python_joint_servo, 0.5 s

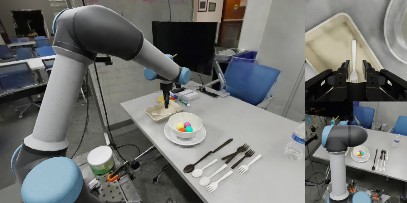R joints -162 -55 89 -123 -90 52, 591 337 86, -1 0 -100, -55 -83 1, 26. Camera 94 -324 575, 45 75 -49, 84 -54 -5
arm.servo_j([-2.822, -0.968, 1.550, -2.145, -1.569, 0.905])
arm.gripper.move(0.026)

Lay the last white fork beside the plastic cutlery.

arm.servo_j([-2.812, -0.954, 1.544, -2.159, -1.573, 0.915])
